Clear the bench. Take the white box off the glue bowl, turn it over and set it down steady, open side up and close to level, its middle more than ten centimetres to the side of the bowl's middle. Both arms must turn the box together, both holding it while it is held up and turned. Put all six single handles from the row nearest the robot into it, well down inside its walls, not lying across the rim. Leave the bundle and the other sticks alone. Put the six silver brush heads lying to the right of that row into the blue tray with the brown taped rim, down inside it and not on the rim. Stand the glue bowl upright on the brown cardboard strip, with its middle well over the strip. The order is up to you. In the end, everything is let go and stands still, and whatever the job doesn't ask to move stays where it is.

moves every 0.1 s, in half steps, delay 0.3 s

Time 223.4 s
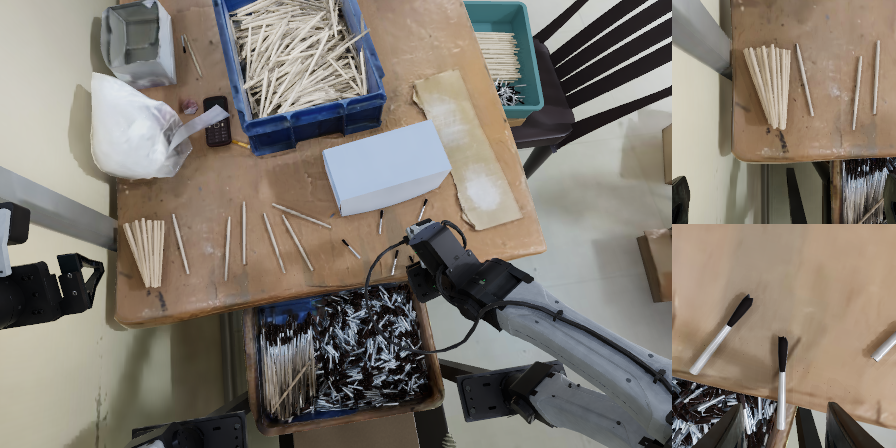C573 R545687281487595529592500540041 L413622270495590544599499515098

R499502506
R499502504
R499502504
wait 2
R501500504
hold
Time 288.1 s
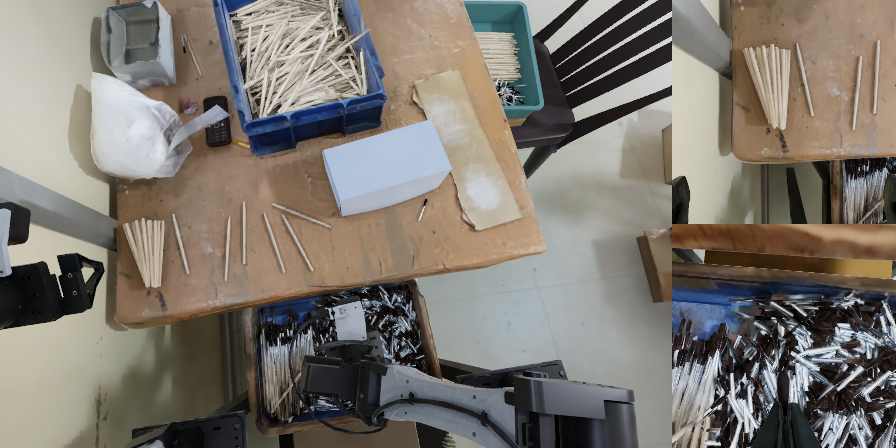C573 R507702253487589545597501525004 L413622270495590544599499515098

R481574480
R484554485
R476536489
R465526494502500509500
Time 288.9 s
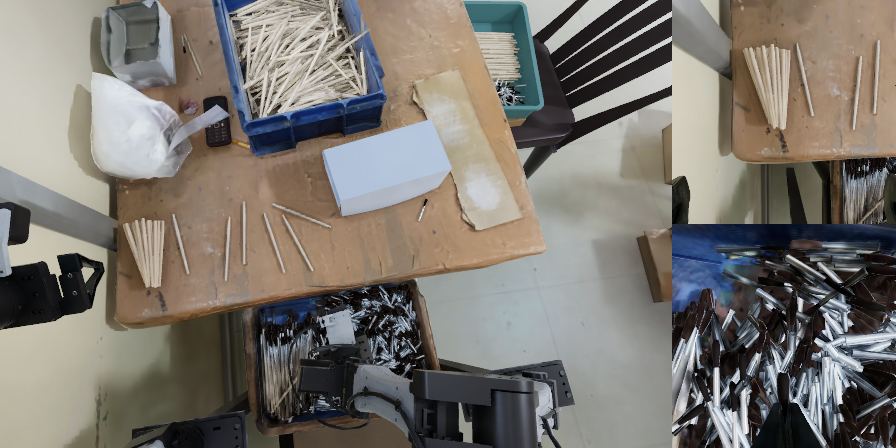C573 R505723249490590542595497530004 L413622270495590544599499515098

R477510494503500507500
R474508495503500507500
R476508496503500507500
R477508494503500507500
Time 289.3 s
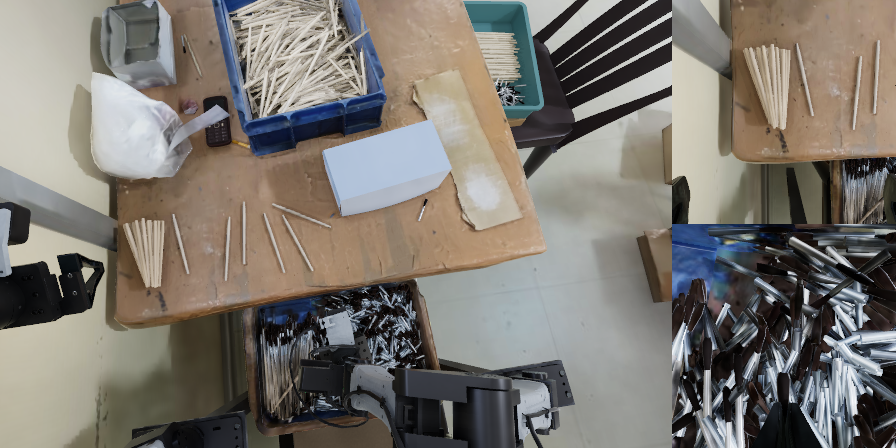C573 R505727249490590542595497530004 L413622270495590544599499515098

R479504494
R479498494
R478494496503502507500
R478492496503502507500
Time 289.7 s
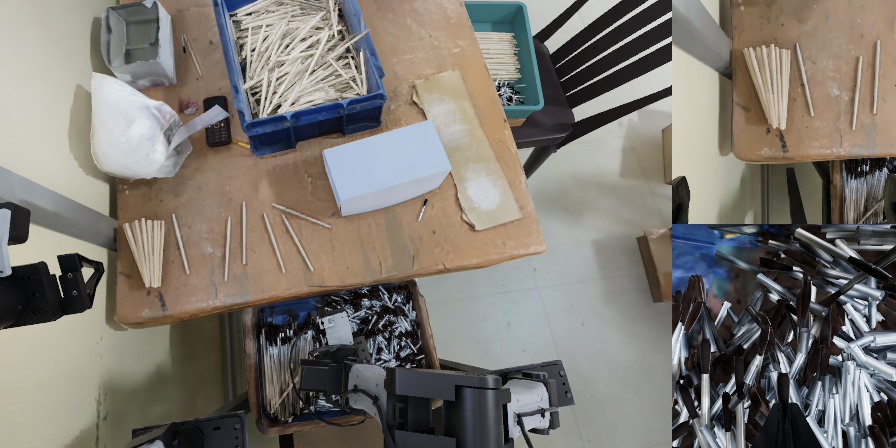C573 R505730249489590542595497530004 L413622270495590544599499515098

R478492496503500507500
R480492496
R480492496
R480492496
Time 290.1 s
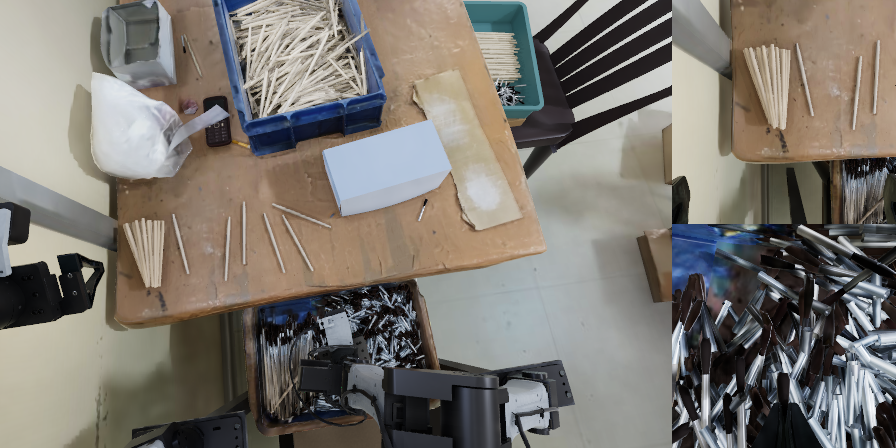C573 R504731249489590542595497530004 L413622270495590544599499515098

R480494496
R480494496
R480492496
R480492496
R480492496
R480492496
R480492496
R484494497
R490496498
R496498501
R497498504
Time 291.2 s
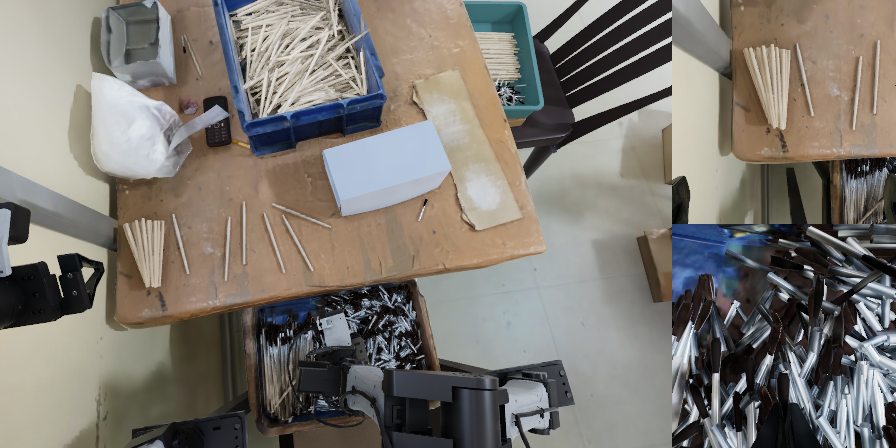C573 R503730248488590542595499531004 L413622270495590544599499515098

R497498504
R497498504
R497498504
R497498504
R497498504
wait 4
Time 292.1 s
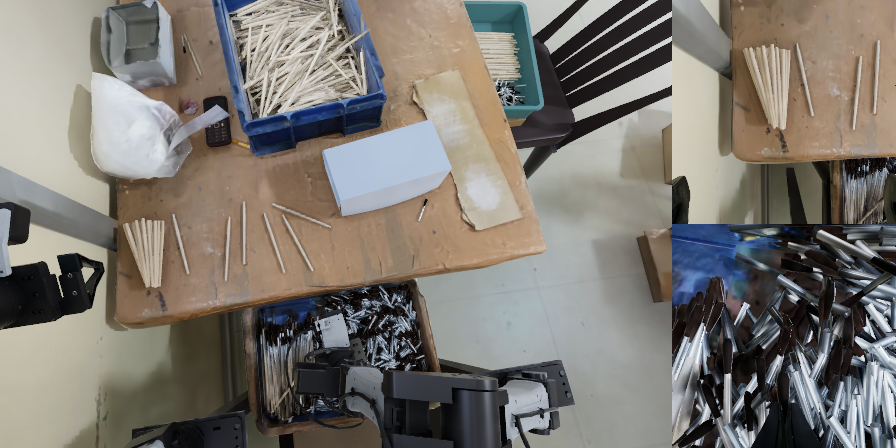C573 R502730248487590542595500530004 L413622270495590544599499515098

R512458502500502498529
R524416504500500498529
R539380511502504502515
R548366517504508509500
R571380521507520505500
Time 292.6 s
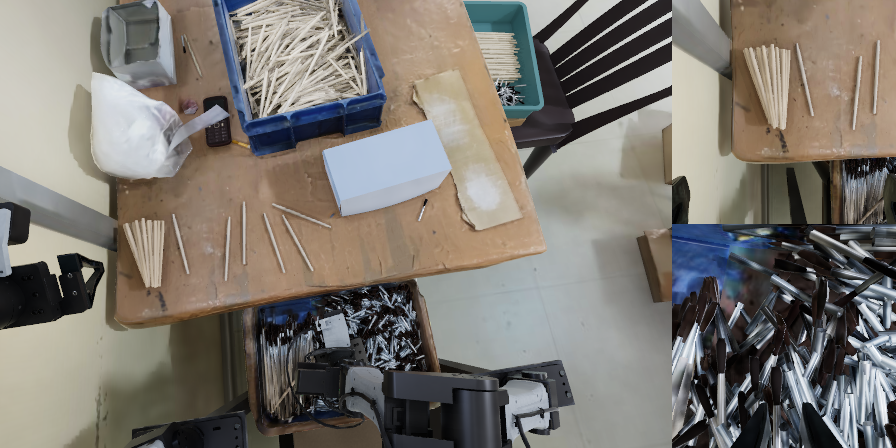C573 R504728248490590543595497530024 L413622270495590544599499515098

R589396526508530501500
R594400531510538502500
R592398531513542504500
R591398535515544507500
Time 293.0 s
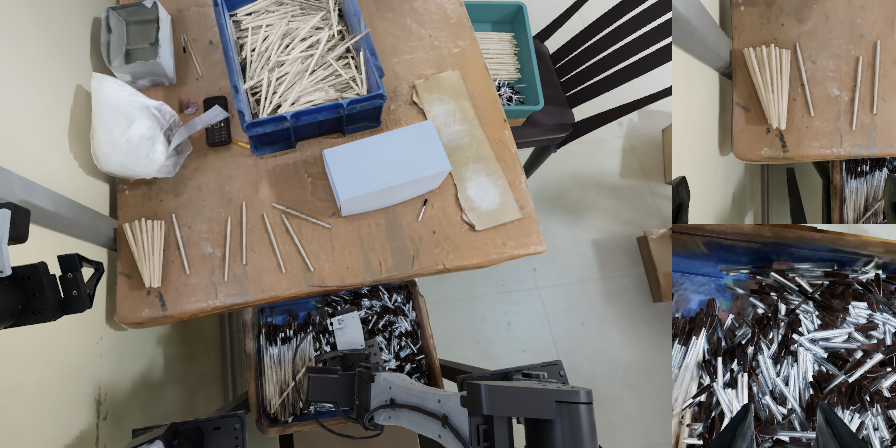C573 R510708249490589545596498526032 L413622270495590544599499515098

R592400539515544507500
R582422552513542506500
R566440561513538508500
R558454563511532504500
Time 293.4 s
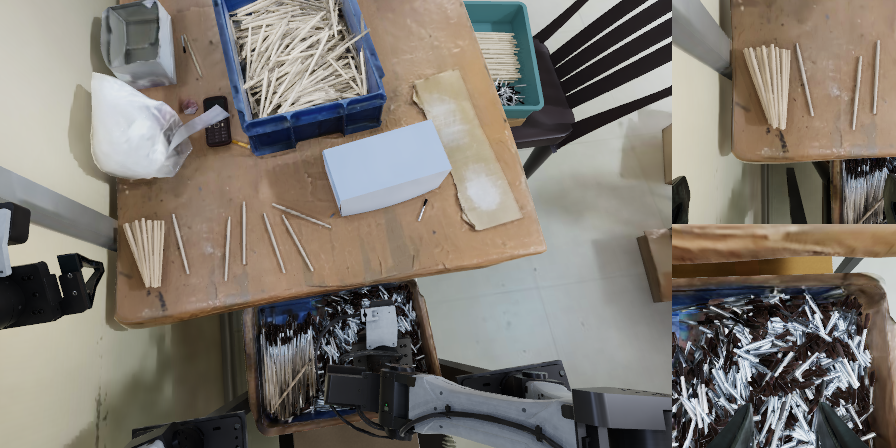C573 R525691253501586551600495507032 L413622270495590544599499515098

R550466572510528502500
R540476581510526502500
R536482584510524502500
R527484586510520500500
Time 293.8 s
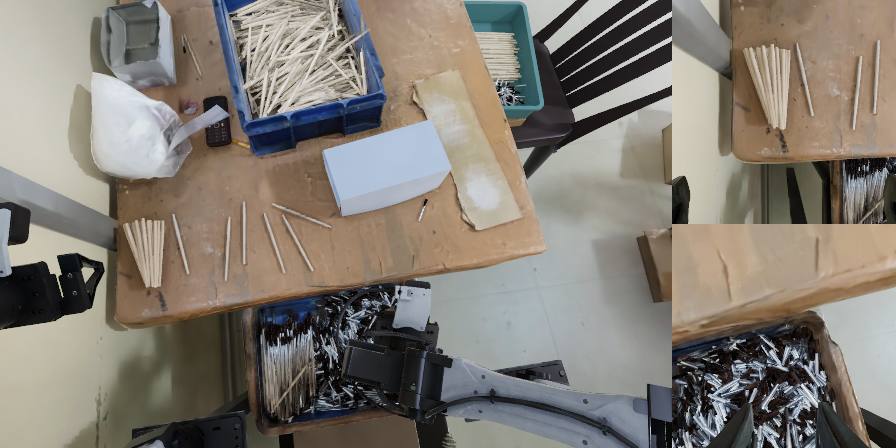C573 R535682262510583554599497487032 L413622270495590544599499515098

R527488588509520498500
R527494586509520496500
R529494587507514495500
R529494587505508495500
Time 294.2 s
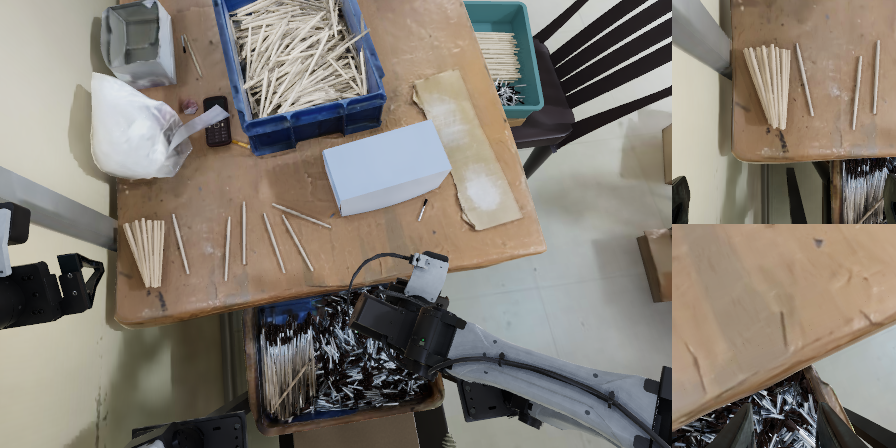C573 R541680276517581556596500471032 L413622270495590544599499515098

R529492587503502494500
R527494584499498494500
R528498580497494493500
R523500573495492495500
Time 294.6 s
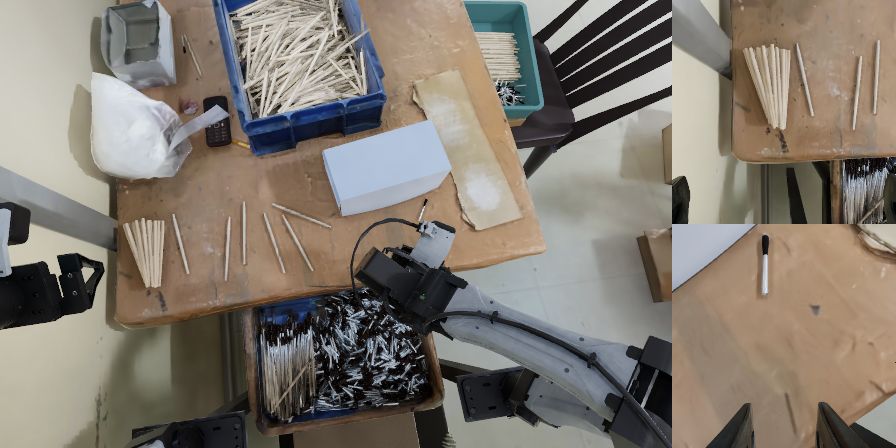C573 R544681290523579557592502460032 L413622270495590544599499515098

R515502552494492497500
R509510540494492497500
R506516532494492499500
R509518530494494499500
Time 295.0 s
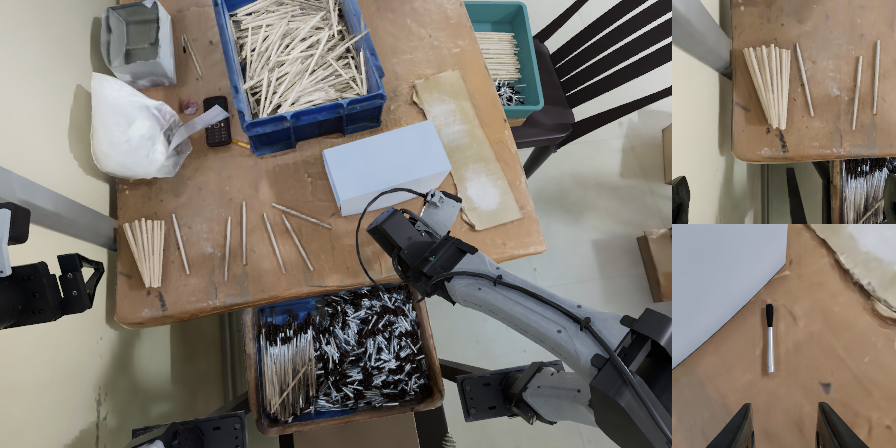C573 R549680304525577558591501459032 L413622270495590544599499515098

R507514526496494501500
R504510523496496501500
R505508519496496501500
R503508517
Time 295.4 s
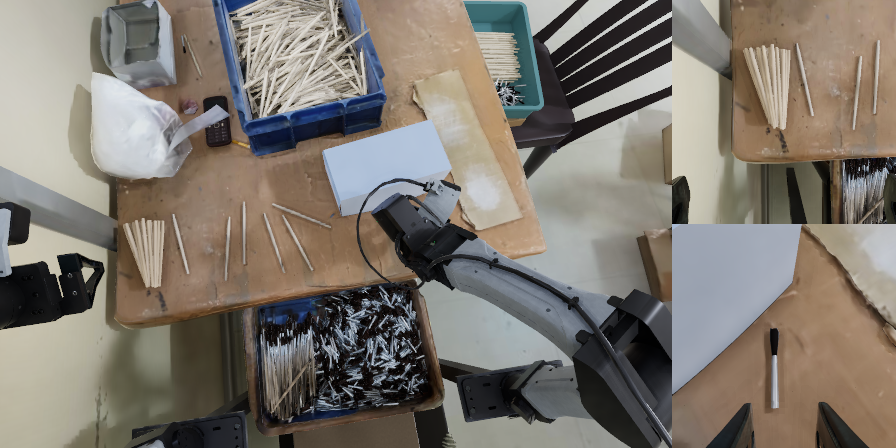C573 R550683309526577558592499460032 L413622270495590544599499515098

R505508517
R503508519
R503506517
R502502511
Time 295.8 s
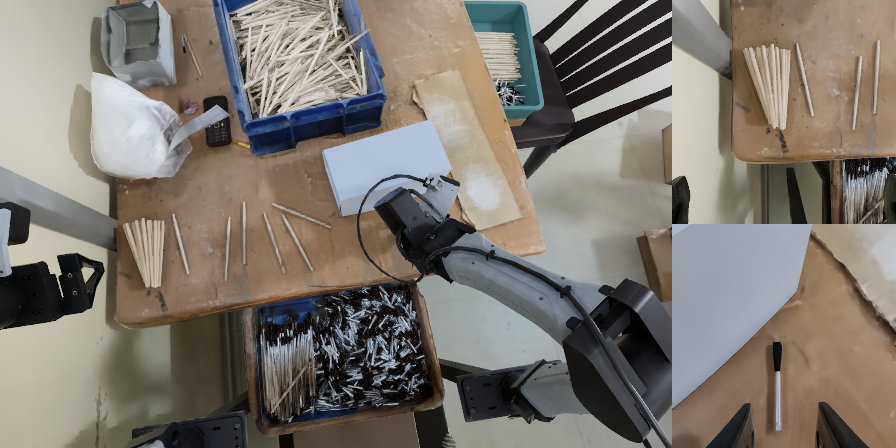C573 R551685312526578558592499461032 L413622270495590544599499515098

R501498506
R501498506
R501496506
R501496506
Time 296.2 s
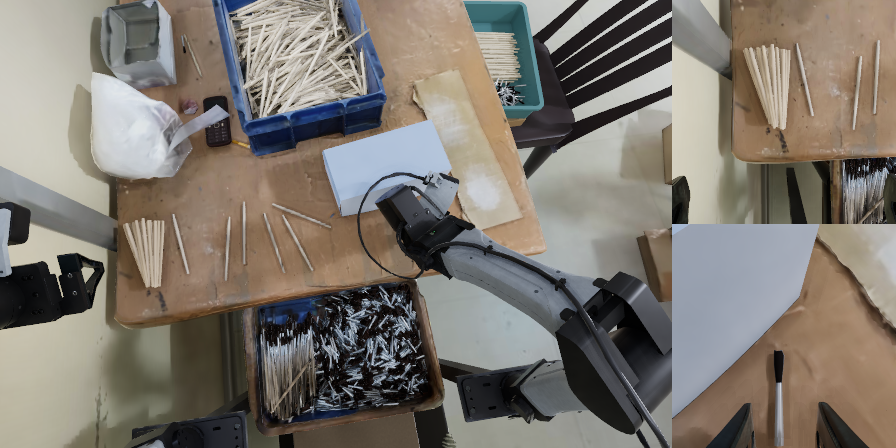C573 R551686313526578557592498461032 L413622270495590544599499515098

R501498506
R501496506
R501496506
R501498506
R501498506
R501498506
R501498506
R501498506
R499498504
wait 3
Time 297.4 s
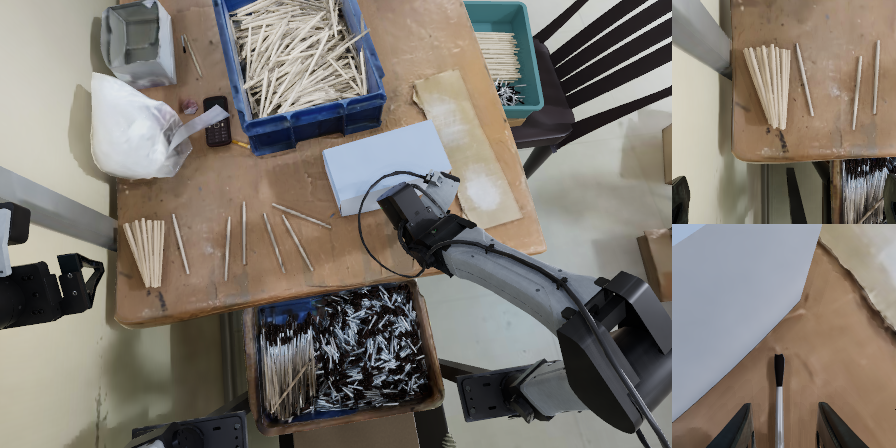C573 R551686314525578557592499461032 L413622270495590544599499515098

hold
R500506500
R500514500
R500520498
R505528493
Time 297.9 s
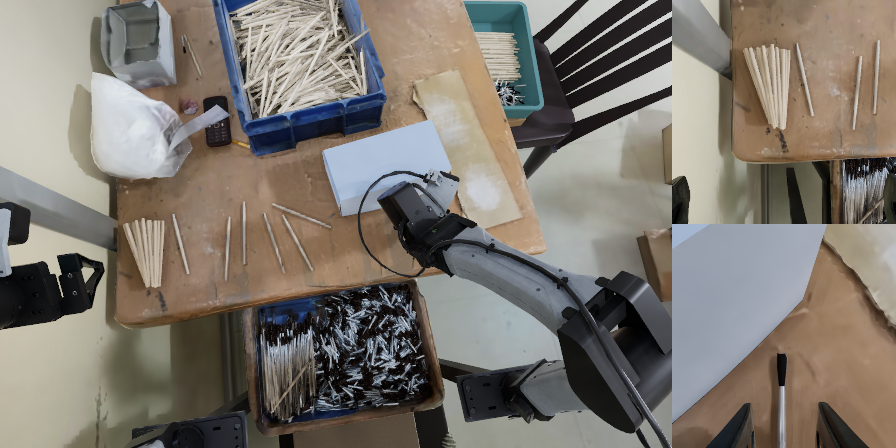C573 R551686314524579557592499462032 L413622270495590544599499515098

R506530489
R508532487
R511534484494502497500
R514536480493502495500
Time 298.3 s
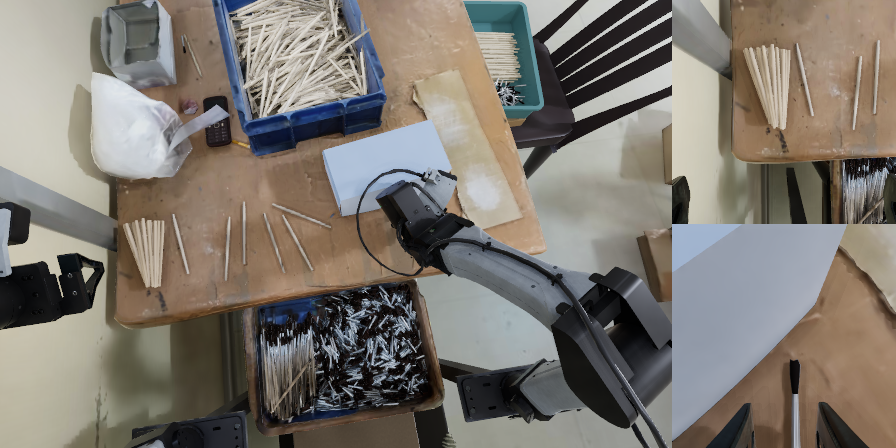C573 R549687315523578559592502462032 L413622270495590544599499515098

R514532478493502495500
R514528478493500495500
R514524480495500495500
R514524478495500495500
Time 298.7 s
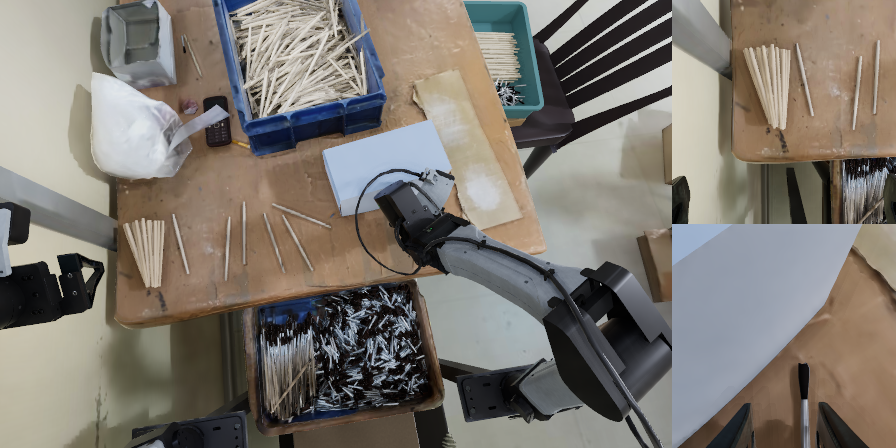C573 R549689316522578559592502462032 L413622270495590544599499515098

R516524479493502495500
R516524479493502495500
R516522479493502495500
R514522478493500495500
